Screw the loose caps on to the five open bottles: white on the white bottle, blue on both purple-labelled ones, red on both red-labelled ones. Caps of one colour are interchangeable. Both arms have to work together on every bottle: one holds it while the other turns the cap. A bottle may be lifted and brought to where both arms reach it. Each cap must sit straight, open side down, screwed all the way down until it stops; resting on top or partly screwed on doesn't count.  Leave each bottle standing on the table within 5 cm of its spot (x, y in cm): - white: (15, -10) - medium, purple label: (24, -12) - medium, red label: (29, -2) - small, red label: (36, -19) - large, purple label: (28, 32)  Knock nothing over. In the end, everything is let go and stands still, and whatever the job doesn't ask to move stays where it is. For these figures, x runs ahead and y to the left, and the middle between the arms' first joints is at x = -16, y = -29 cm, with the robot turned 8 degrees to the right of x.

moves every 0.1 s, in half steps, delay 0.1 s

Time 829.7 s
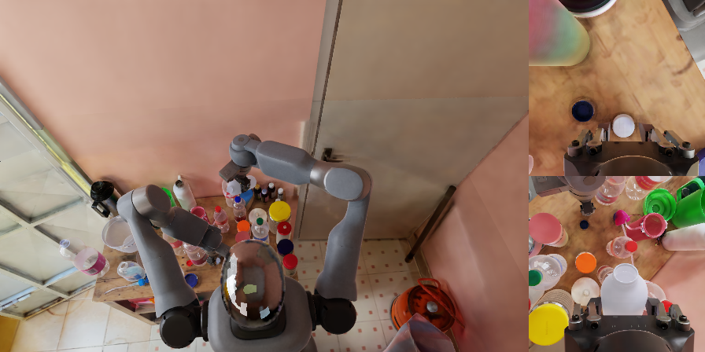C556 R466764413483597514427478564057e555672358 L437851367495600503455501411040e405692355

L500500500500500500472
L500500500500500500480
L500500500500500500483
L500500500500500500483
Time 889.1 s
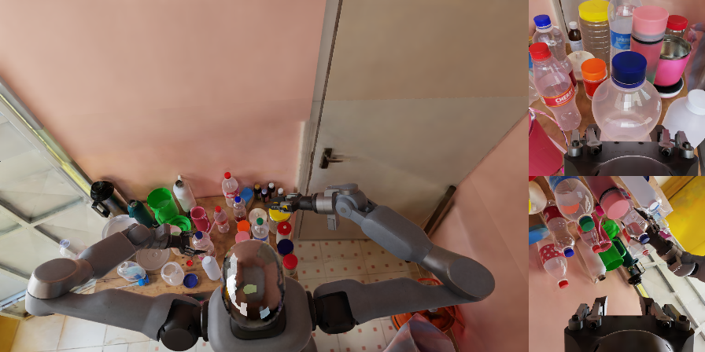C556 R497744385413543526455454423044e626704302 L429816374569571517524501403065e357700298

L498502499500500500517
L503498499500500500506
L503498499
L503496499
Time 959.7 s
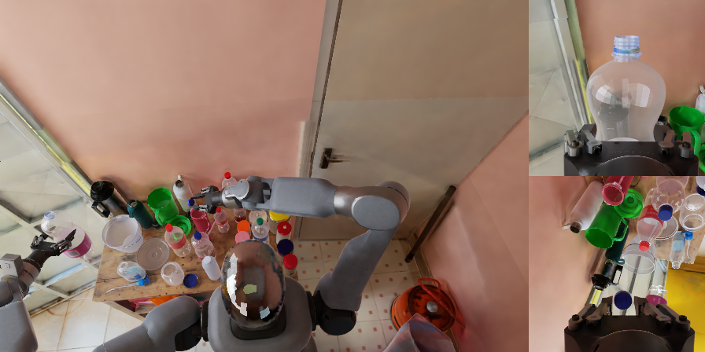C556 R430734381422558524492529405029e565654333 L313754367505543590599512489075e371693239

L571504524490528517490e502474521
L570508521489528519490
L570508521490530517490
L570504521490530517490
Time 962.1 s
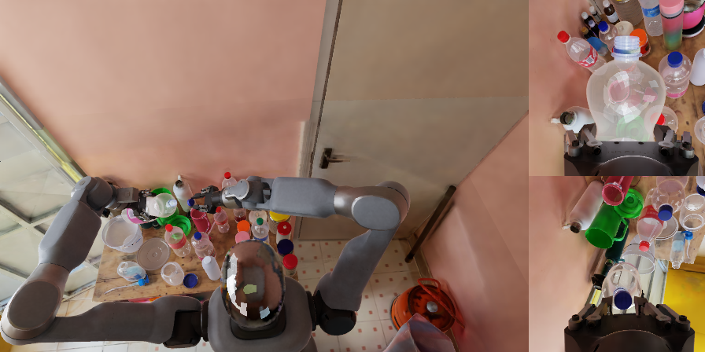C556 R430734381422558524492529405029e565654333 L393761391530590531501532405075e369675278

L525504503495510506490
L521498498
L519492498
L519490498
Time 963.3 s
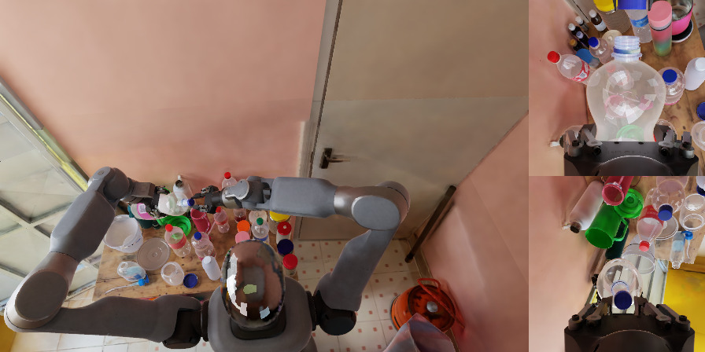C556 R430734381422558524492529405029e565654333 L404758391527593526492529405075e373670282

hold
R494506504
R490512507
R488514508
R490510508
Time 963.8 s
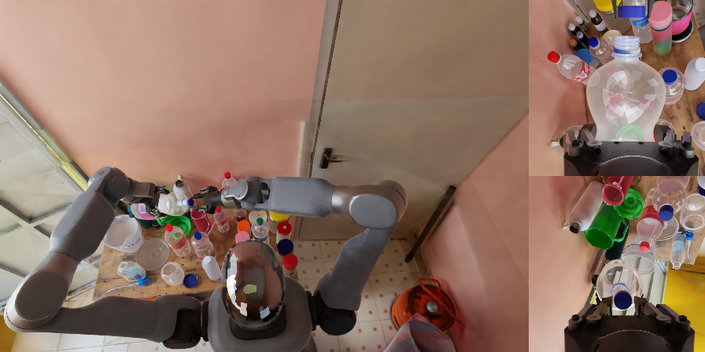C556 R429735382422558524492529405029e564654334 L404758391527593526492529405075e373670282

R492508507e501514522
R492508507499500502490e504516526
R491508505
R491504505
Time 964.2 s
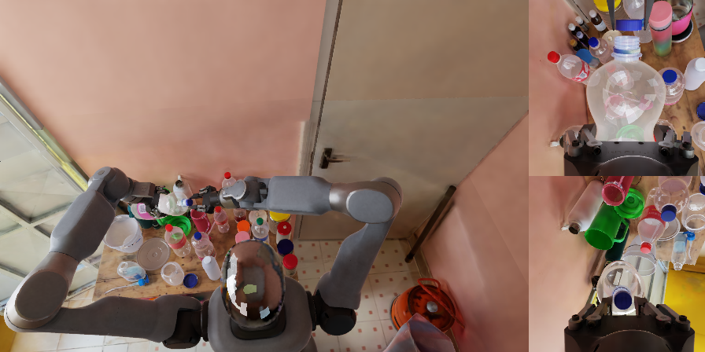C556 R427737383422558524492528404029e563656338 L404758391527593526492529405075e373670282

R495502502
hold
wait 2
R495500502
R490502502
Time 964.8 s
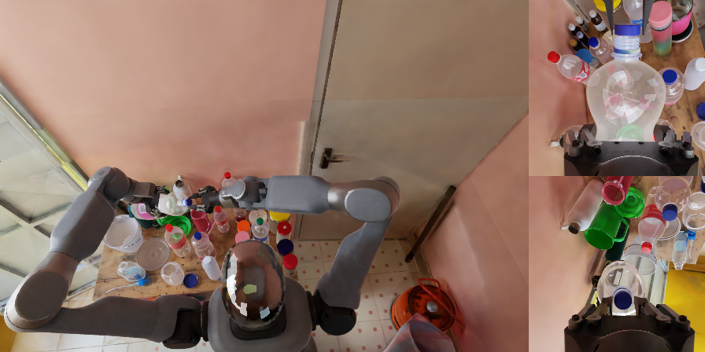C556 R426738383422557524492528404029e563656339 L404758391527593526492529405075e373670282

R490506502
R489506504
R489506504e499516522
R490506502e504518524
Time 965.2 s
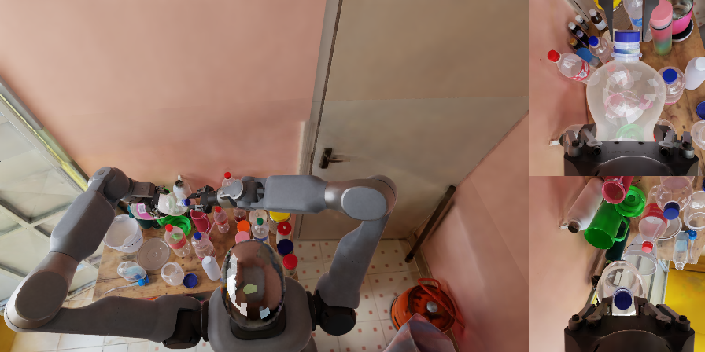C556 R425739384422557524492529405029e561657340 L403758391527593526493529405075e373670282

R496504500 L506498501
L509498500
L511498501
L511498501
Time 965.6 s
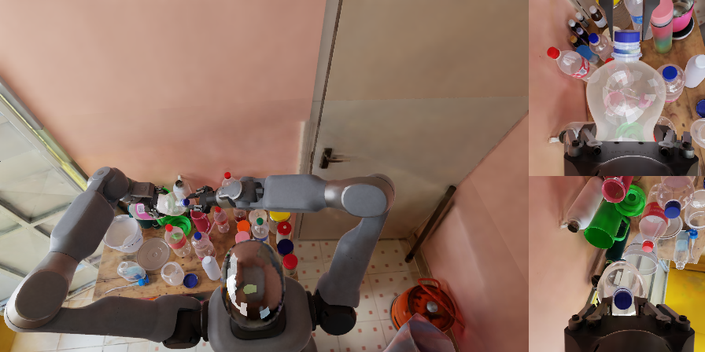C556 R424739384422557524492529404029e562659343 L402758391526593526493529404075e373670282

L511498501
L509496500
L509496500
L511496501
L511496501
L509496500
L509496500
L511496501
L511496501
R498502499464528512490 L509496500
R498502499426554521490 L509496500
R499502497416560525490 L512498499
R498500499416560525490 L512498499
R500502500454534514490 L509498500
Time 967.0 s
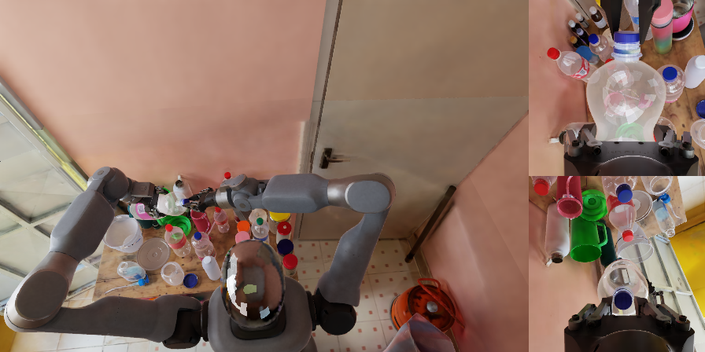C556 R424739384422558524456475414029e565663347 L403758391527593526493529404075e373670283

R499500502490508502490 L504498500
Re503508508
Re503508508
hold
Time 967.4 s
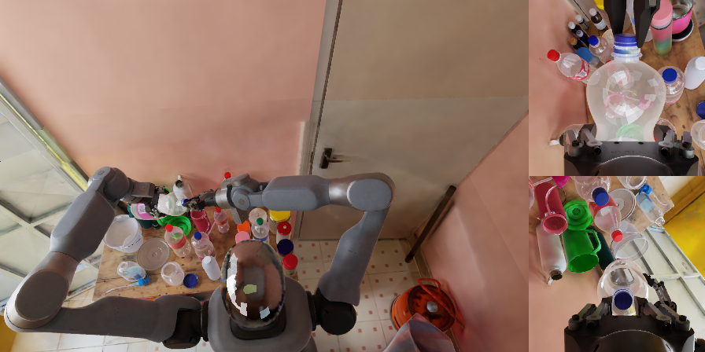C556 R424739383422558524449464422029e566666349 L403758391527593526493529405075e373670282

hold
R500502500464526512490
R500502500426554523490
R500502500416562525490
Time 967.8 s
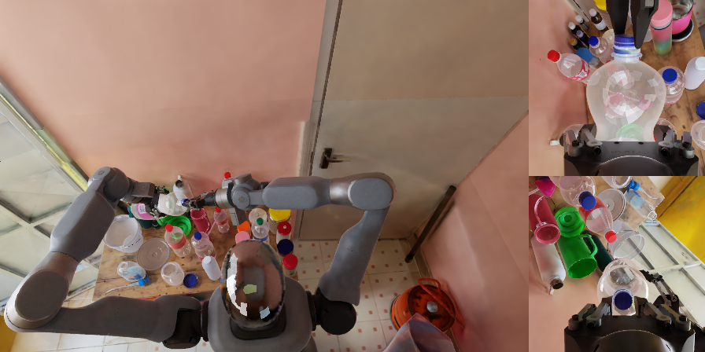C556 R424739383422558524442446439029e567668351 L403758391527593526493529405075e373670282

R497502501418560526490
R497502501454534514490
R499502502488508503490
hold
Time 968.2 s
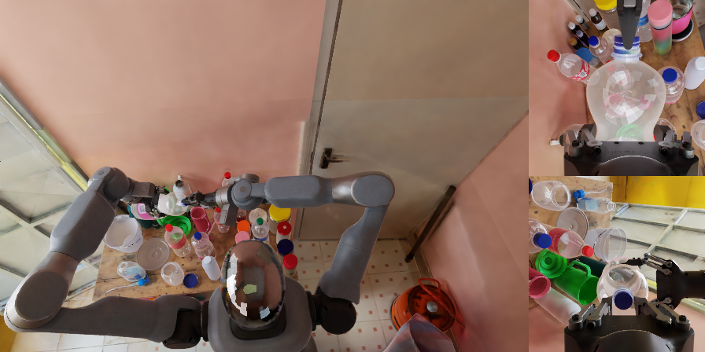C556 R424739382422557524439422488028e569674356 L403758391527593526493529405075e373670282

hold
hold
R499502502465526510490
R499502502426554521490
R499502502416560525490
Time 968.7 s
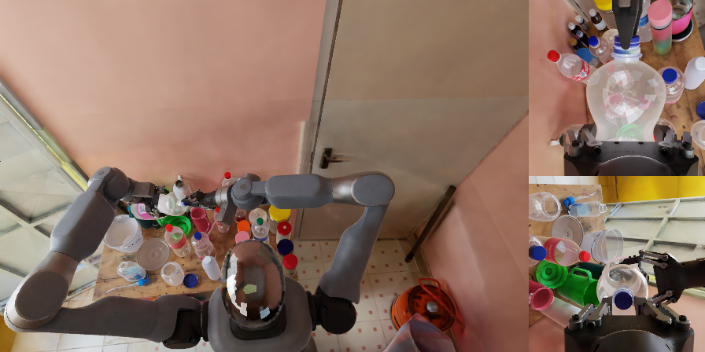C556 R423739382422558523444418513028e570676357 L403758391527593526493529405075e373670282

R499502502418560526490
R499502502436546519490
R501502503455532512490
R500502504477518507490e499496497
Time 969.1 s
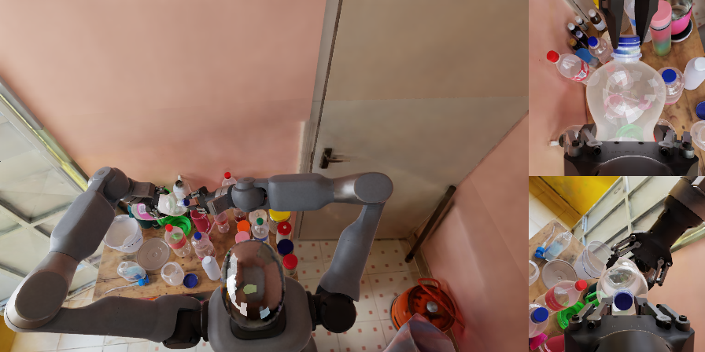C556 R423739381421558523472434570029e572686363 L403758390527593526492529404075e373670282

R500504504495506502490e498482490
R502504505
R501504503
R501504503
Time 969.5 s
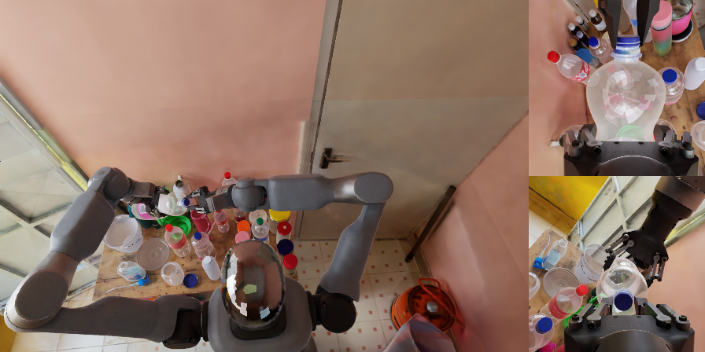C556 R423738382421557523477438575029e572686363 L403758391527593526492529405075e373670282

R501504503
R501504503
R501504503
R501504503
R501504503
R501504503
R501504503
R501504503
R501504503500500500516
R501504503500500500516
R501504503500500500513
R499498502500500500505 L493504501
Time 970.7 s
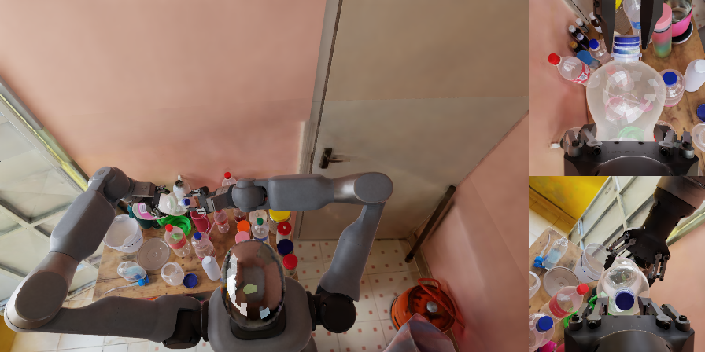C556 R423739382421557523477438575041e572686363 L404757391528592526492529405075e373670282

L493504501
L496502500
hold
hold
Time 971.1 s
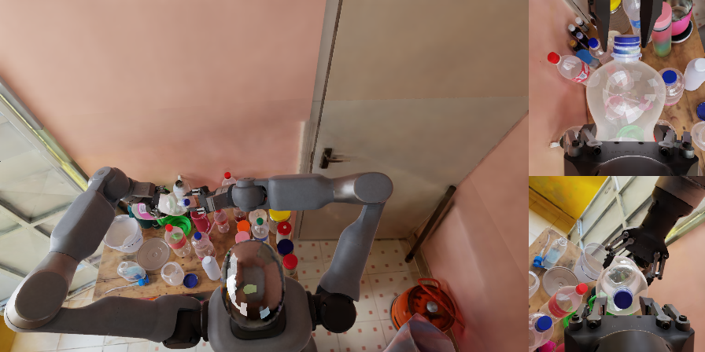C556 R423739382421557523477438575044e572685362 L404758391528593526492529405075e372671282

R515490496506500496500 L473514505501498498490
R532480493513500495500 L448526507502494496490
R537486491520498496500e526456457 L436518495506482487490
R534504489521494497500e524456456 L437500484510474483490
R532518488524492496500 L436490482511470481490
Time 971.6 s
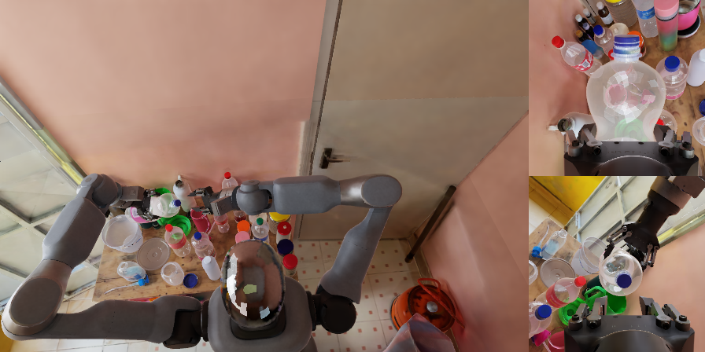C556 R428737381422557528474431568044e576681358 L393761390530590531502532405075e368676278

R530522492523494497500 L439490479512470479490
R528522487522492499500 L437490480514470480490e487548423
R528522487523492497500e518482475 L437490478514470480490e497536430
R527524488523492497500e512478473 L439488479512470479490
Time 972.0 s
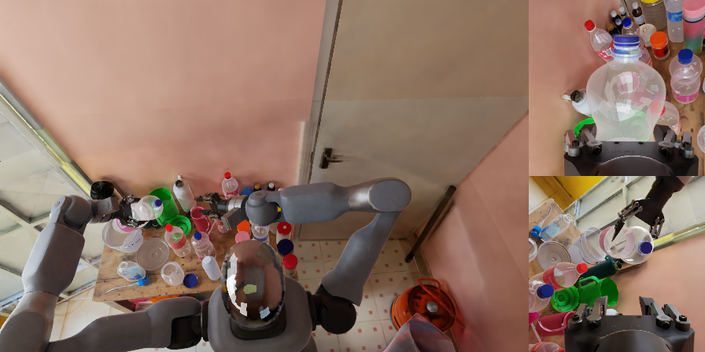C556 R434741380422552534470421553044e581678353 L379760386534582545528537411075e365685262

R527522488523492497500 L436490477511470481490
R529524489521492498500 L430488479511470481490
R527522488521492497500 L431490477511470481490
R529522489521492497500 L431490477513468482490
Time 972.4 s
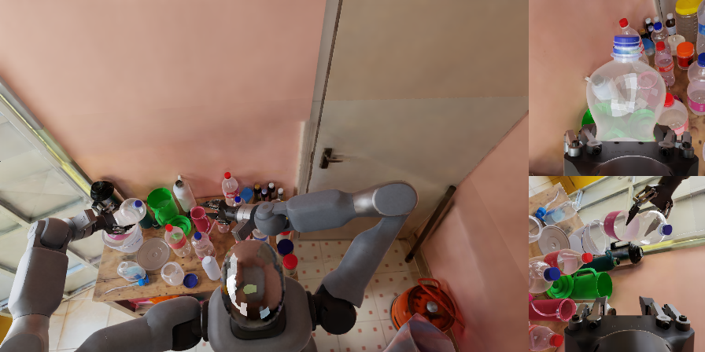C556 R439745378420547537466413537044e584676350 L366758381535573559552537423075e367688251

R530518492523492497500 L431488477511468481490
R532518493521492497500e517490477 L434490476511470481490
R532518493521490497500e516488474 L431490477513470482490
R533514495521490497500 L429490476511470481490
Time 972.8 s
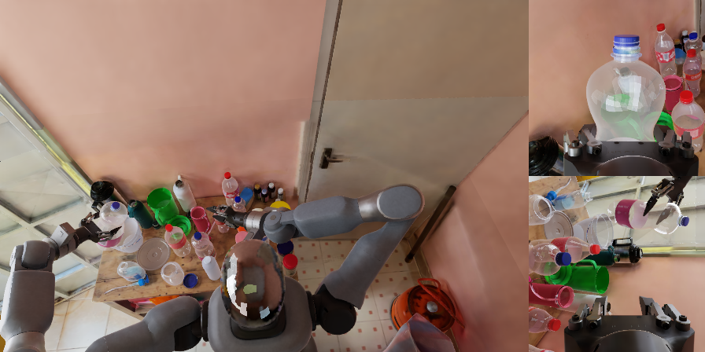C556 R446749377418541540462409516044e588675346 L350756376529561574575533443075e371689243

R537514497520492496500 L429490476510470483490
R536508499520490496500 L429490476510468483490
R536508499520490496500 L432490475511468481490
R538504504520490494500 L432492475511470481490
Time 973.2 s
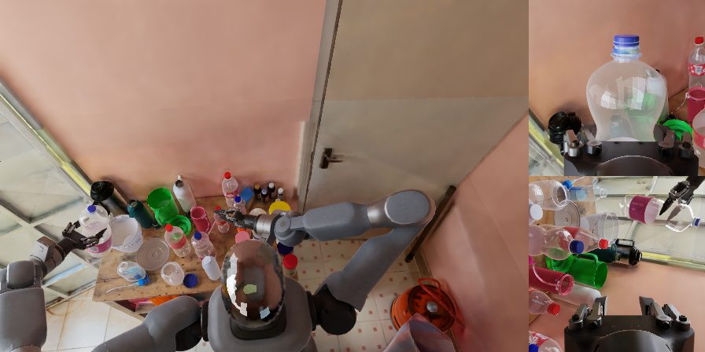C556 R452751376416538540459409501044e592675341 L338755372521553582589525461075e373689239

R539504502520490494500 L430492475511470481490e510498487
R540500505520490494500 L430492475511470481490e509496489
R539502502519490493500 L430494475510470483490
R541498508519490493500 L432504475510470483490
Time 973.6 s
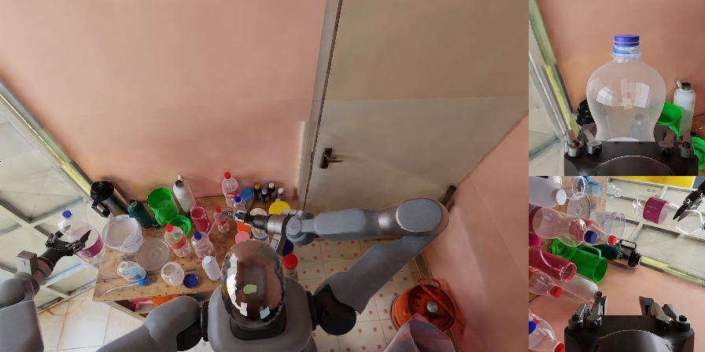C556 R460751377415536538455412483044e599676334 L324754367509544589598514484075e375690236

R542498508519488493500 L435514474510470483490
R543494513519490491500 L450536479509476484490
R543492516519490491500 L463552485508484488490
R544490514519490493500e543528454 L480562495503492493490
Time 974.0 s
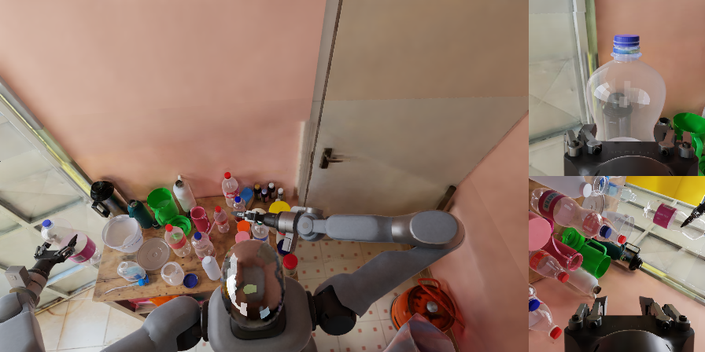C556 R468751378414537535452419466044e606678325 L312759362496538593600503503075e374693234

R543488516519490493500e542532456 L488564497501494498490
R543488516519490491500 L496566500
R544486518519490491500 L502570501
R543486516517488492500 L501568503e475514530
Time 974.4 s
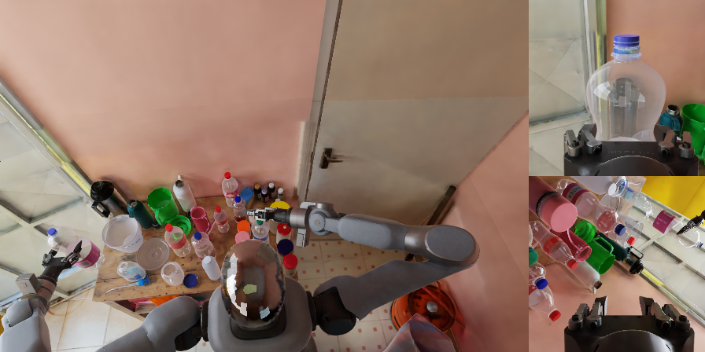C556 R477750380413538532451428451044e614683316 L310773361493537593600501507075e370698237

R545486516517488492500 L500568500e474512532
R544486518519490491500 L499572497
R541486516519490493500 L499566497
R525488512511494496500e517528482 L496540498
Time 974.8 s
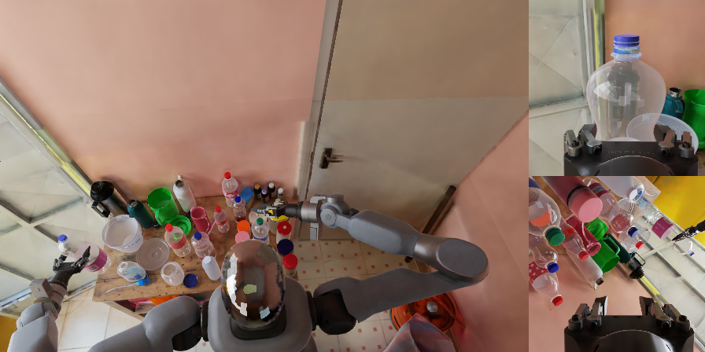C556 R486748382413540529451439437044e619689309 L310788361494537593600501507075e365701243

R523490513508496497500e516526485 L497530501
R523490506511494496500 L497530503
R523492508511496496500 L501534503
R516492507508496497500 L497526501
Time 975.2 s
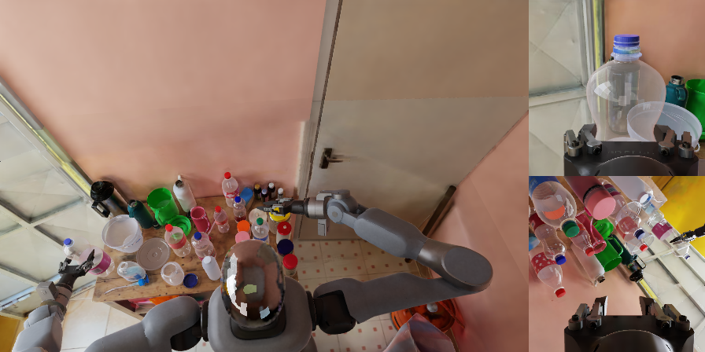C556 R491747384413541528452446431044e622693305 L310795361494537593600500507075e363704246

R509494504 L496514500
R511494505504498500500 L497510501
R514496504505496498500 L497508501
R515496505505496498500 L499510502
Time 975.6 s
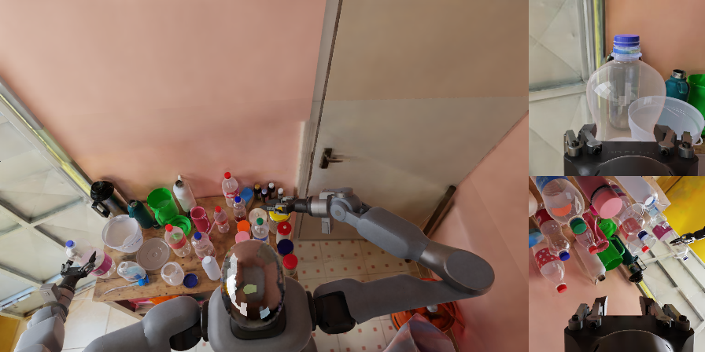C556 R493746384413542527453450427044e623696304 L310799361494537593600501507075e361706248

R513494506505496498500 L498508504
R511494505505498498500 L498508504
R513496506505498498500 L499508502e498516495
R512496503505496498500 L499506502e500516491
